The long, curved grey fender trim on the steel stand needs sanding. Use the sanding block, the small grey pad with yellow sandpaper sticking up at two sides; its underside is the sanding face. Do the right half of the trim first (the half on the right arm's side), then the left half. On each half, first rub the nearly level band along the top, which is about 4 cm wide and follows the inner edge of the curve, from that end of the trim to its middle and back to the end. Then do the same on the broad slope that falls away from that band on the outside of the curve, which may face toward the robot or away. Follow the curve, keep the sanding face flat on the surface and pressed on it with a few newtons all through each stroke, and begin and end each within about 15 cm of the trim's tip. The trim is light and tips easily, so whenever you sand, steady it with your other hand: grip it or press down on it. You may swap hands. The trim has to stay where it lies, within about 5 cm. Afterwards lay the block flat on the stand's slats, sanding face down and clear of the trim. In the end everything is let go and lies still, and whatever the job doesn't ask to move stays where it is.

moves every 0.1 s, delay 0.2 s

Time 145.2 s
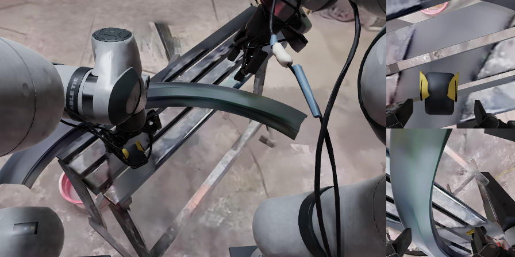C551 R530619396458590489510493401089e560528287 L467657357501600499582500557089e440533256

L490430484
L485429474
L480439464
L477449459503502501500
L478463461503502500500
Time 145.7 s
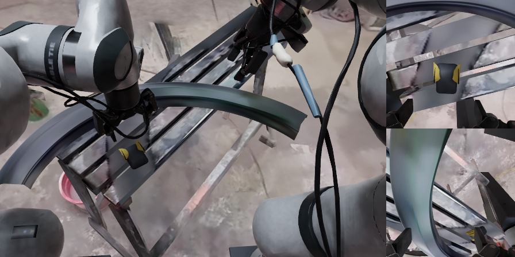C551 R530619396458590489510493401089e560528287 L465636355501600498581501558089e439537243

L480474465503503500500
L485488475502503500500
L490497484501504500500
L494503491501504500500
L496505494500504500500
